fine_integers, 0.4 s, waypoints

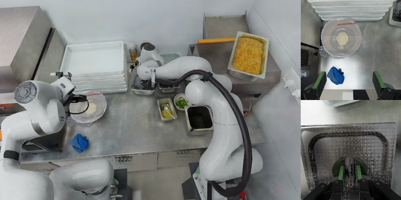R 666 24 94, 4 13 -99, 98 -19 1, 26. L 345 376 395, 47 1 -89, 0 -100 -1, 91. Camera -123 23 1099, 53 -3 -85, -8 -100 -2
66624,2450,9370,-23613,-19447,-1702,2565,34547,37628,39467,-30423,-34,-7513,9080

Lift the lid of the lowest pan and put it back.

66474,2519,10616,-23553,-19415,-1612,2537,34547,37626,39470,-30422,-32,-7512,9080
